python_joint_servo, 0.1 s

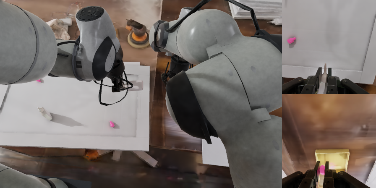R joints 51 37 -37 -112 30 113 -3, 464 -118 40, -42 -1 -91, 0 -100 1, 13. L joints -14 -4 -8 -149 -20 149 -104, 410 99 142, 3 -17 -98, 99 14 0, 15. Camera 2 11 865, 47 1 -88, 11 -99 4
right.servo_j([0.897, 0.645, -0.643, -1.956, 0.524, 1.964, -0.061])
right.gripper.move(0.013)
left.servo_j([-0.250, -0.070, -0.141, -2.605, -0.347, 2.603, -1.814])
left.gripper.move(0.015)

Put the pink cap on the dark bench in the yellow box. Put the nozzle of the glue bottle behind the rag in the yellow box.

right.servo_j([0.887, 0.659, -0.633, -1.959, 0.539, 1.981, -0.086])
right.gripper.move(0.000)
left.gripper.move(0.000)
